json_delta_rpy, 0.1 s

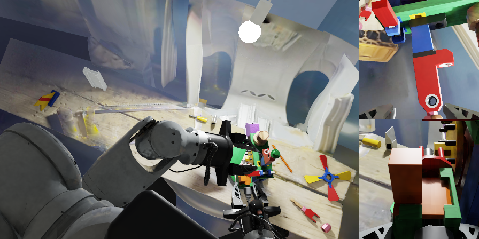R 274 -61 78, 67 54 -51, 64 -77 1, 36. L 310 -30 247, 48 -73 -49, 86 49 11, 34. Camera 78 26 972, 27 19 -94, 59 -81 0

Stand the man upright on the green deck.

{"right": {"position": {"x": 0.4, "y": -1.7, "z": -0.1}, "rotation": {"roll": -0.1, "pitch": -0.3, "yaw": 1.3}, "grip": 0.00}, "left": {"position": {"x": -1.9, "y": 0.8, "z": 2.9}, "rotation": {"roll": 3.1, "pitch": -4.7, "yaw": -3.9}, "grip": 0.45}}
